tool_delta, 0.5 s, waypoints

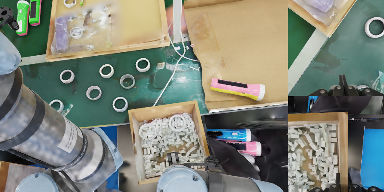R -3 690 59, -2 99 17, 13 17 -98, 12. L -533 640 448, 0 100 0, 65 0 -76, 1. Camera 763, -12 91 40, 99 13 0

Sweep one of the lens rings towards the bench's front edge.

R491531518500500501488 L500500500500500500499
